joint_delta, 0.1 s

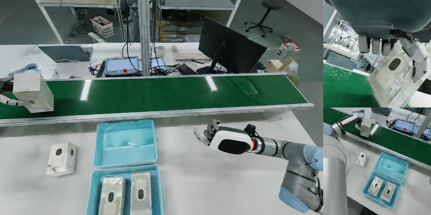R joints 40 -102 117 -146 -104 -175, 439 -209 225, 62 53 -58, -6 77 64, 92, tips 38 55 200, 45 164 207, 32 113 125, 3 132 143, -23 143 118. L joints -69 -72 -121 -10 86 67, 530 616 316, 33 -81 -48, 94 31 12, 85, tips -27 66 201, -34 165 209, -19 114 125, -3 124 104, 16 127 84. Camera 152 28 825, 55 -3 -83, 3 -100 6

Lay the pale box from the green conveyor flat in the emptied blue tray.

R500500500500500500503t500501500i500500500 L513474380585618661454i500500500l500500500
